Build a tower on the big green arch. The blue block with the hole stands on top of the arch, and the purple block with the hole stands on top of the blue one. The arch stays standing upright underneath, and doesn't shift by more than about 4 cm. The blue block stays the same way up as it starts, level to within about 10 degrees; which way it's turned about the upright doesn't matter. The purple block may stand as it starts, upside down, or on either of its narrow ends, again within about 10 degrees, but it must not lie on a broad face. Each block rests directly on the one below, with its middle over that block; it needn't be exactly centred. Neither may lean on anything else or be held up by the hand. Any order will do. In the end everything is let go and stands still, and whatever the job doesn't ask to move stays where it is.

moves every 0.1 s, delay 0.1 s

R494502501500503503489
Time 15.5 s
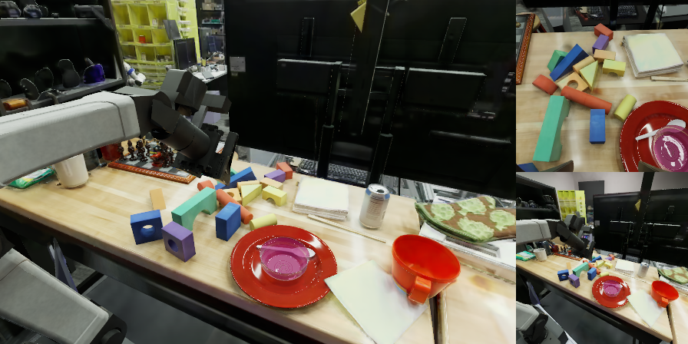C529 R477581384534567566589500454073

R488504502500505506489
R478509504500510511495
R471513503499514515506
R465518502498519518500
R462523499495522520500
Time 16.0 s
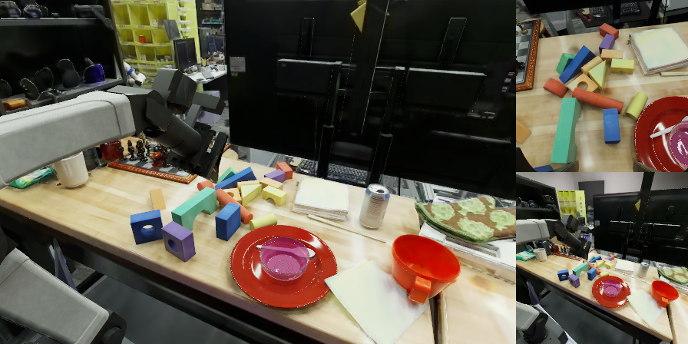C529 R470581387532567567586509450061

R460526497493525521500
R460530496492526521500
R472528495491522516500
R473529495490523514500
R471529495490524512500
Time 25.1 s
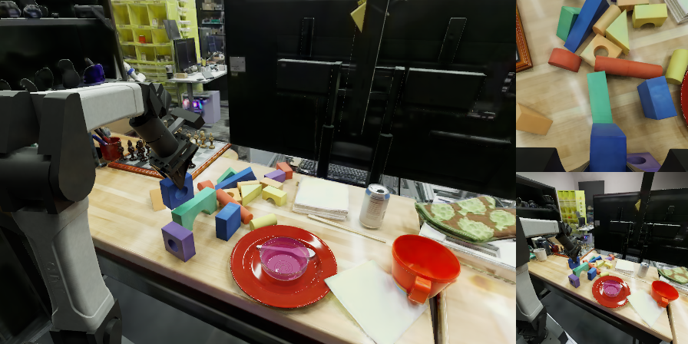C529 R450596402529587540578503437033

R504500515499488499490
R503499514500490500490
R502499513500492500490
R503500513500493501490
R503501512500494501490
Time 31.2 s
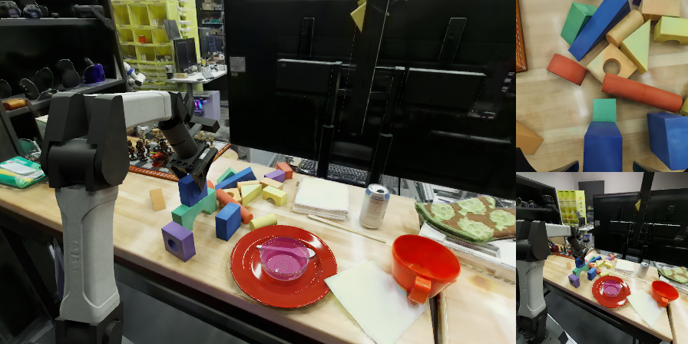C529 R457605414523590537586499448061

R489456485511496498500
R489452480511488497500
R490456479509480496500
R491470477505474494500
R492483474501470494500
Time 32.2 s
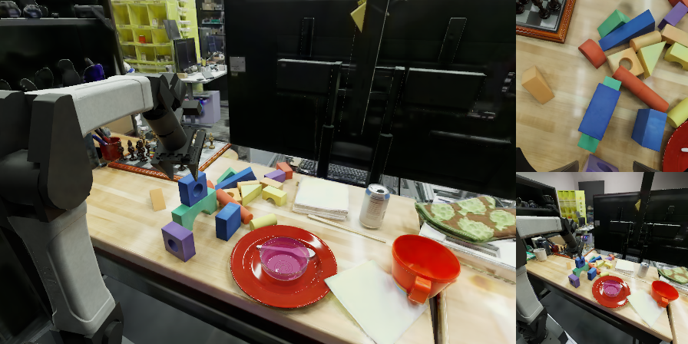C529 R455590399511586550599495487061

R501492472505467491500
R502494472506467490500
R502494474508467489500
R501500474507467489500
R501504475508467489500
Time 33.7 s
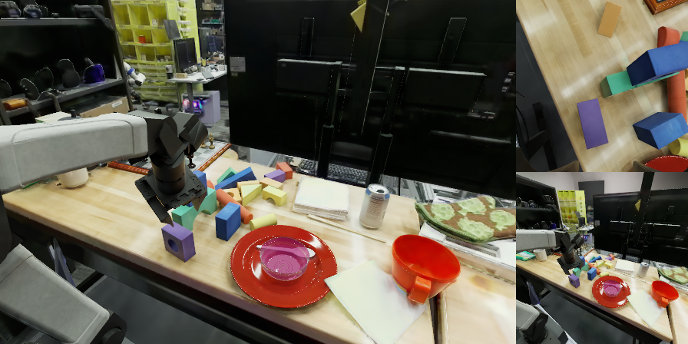C529 R460601375480584550574480564061

R500503500506493497500
R501502501506494497500
R500501502506495497500
R500500502506495497500
R500498503506496497500
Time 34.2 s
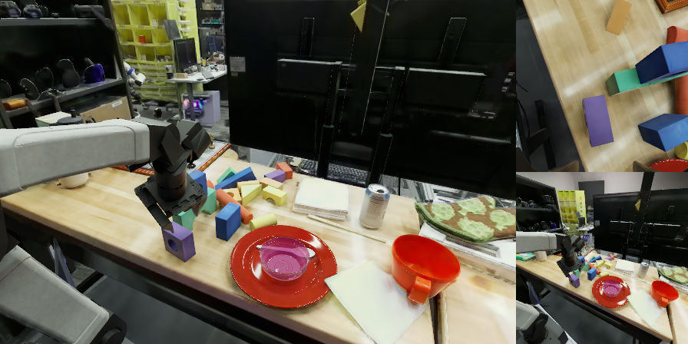C529 R459604373478584549571480567061

R500496504507497497500
R500496504506497497500
R500496504506497497500
R501496504506498497500
R501497504504498498500
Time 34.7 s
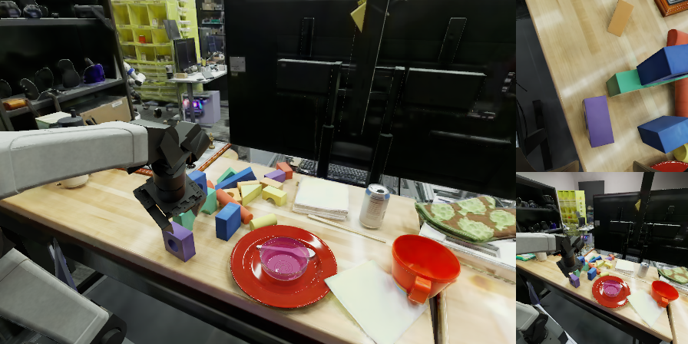C529 R459604373478583550570478568061

R501498502
hold
hold
hold
hold
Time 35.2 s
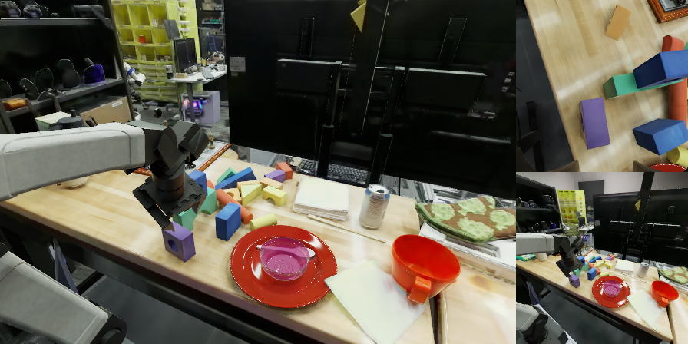C529 R460603374478582553568474569061

R497510505496498503500
R493520510492496505500
R489530514487494507500
R487531516487493506500
R488524517490493505500
R492513515494495503500
R495509514496496502500
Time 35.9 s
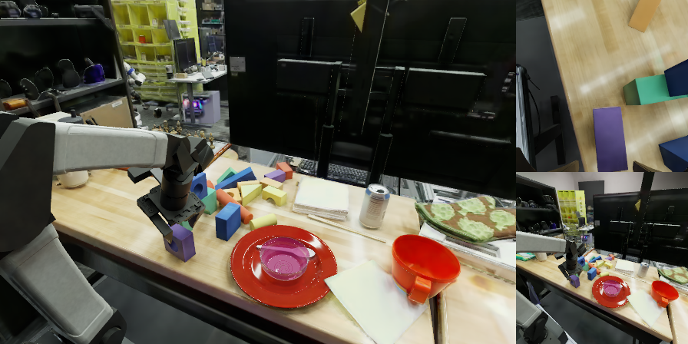C529 R455615376468587537565492576061

R495508513496496501500
R494508512496496501500
R494508511496497501500
R496507510497497501500
R497506510497498501500
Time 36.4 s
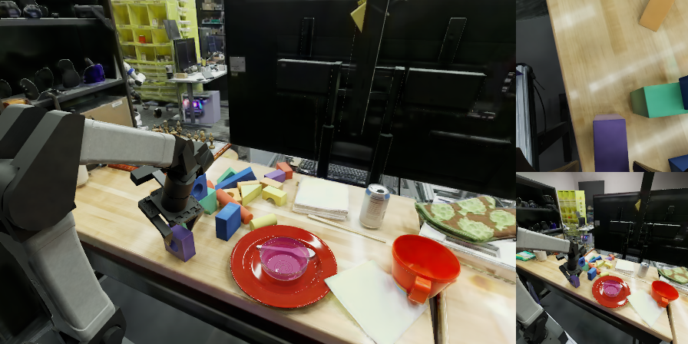C529 R453619378464588530562498578061

R497506510497498501500
R496506510497497501500
R496504509
R497502508
R498500507
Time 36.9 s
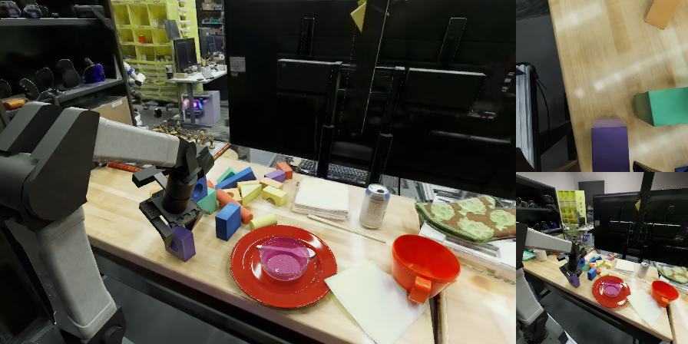C529 R452622379462589527561502580061

R499499507
R499499507
R499499507
R499500505
R499501501
hold
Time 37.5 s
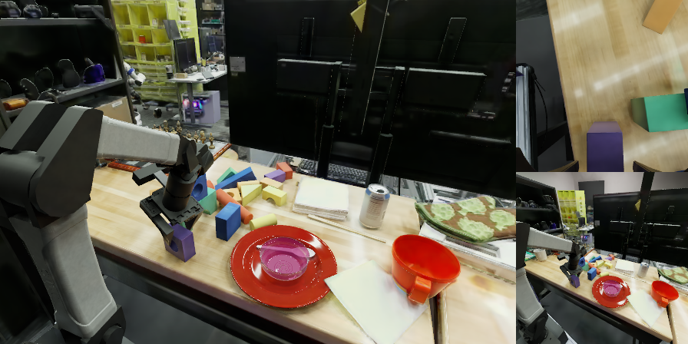C529 R452621381462589527560501580061

hold
hold
R500500499500500500460
R499500499500500500460
R500500499500500500460
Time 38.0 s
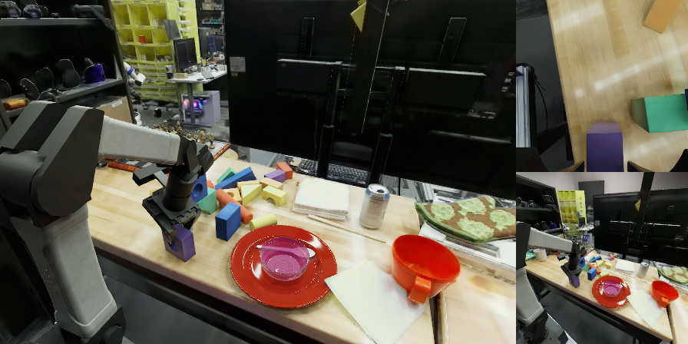C529 R452622381462589526560502580041

R500500499500500500468
R500500499500500500469
R500500499500500500469
R499493496502501499490
R498486493505501498490
R497475487507504496490
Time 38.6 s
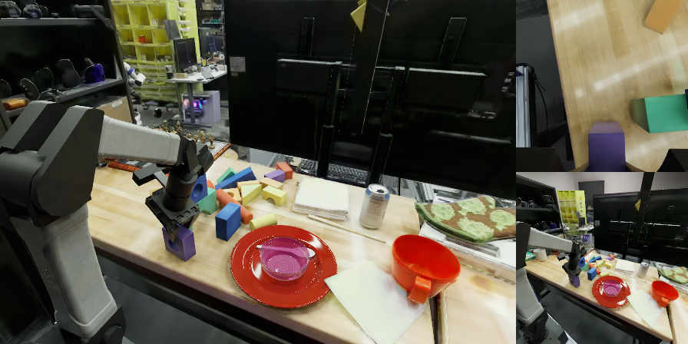C529 R452621381462589527560501580032

R496465482509507494490
R495459479507515494490
R496460476502522496490
R497464474498528498490
R500464474497531499490
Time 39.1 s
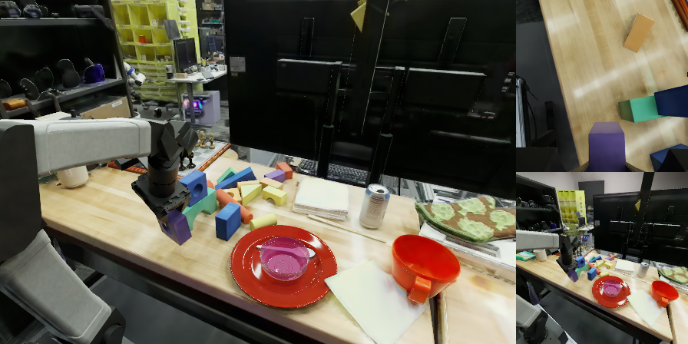C529 R450606379471585543567486573032

R503459479499533499490
R504455483501533499490
R505455487502534501490
R505457488502534502490
R507461494501534504490
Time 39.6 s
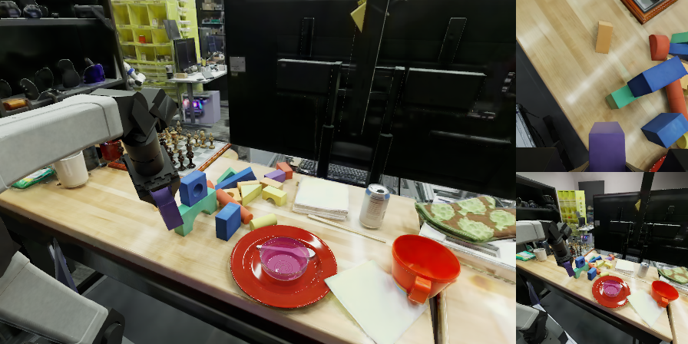C529 R449590376486583553587485547032

R508463500500534505490
R510471510498534506490
R511483518494534507490
R511497523491533508490
R512503523489533508490
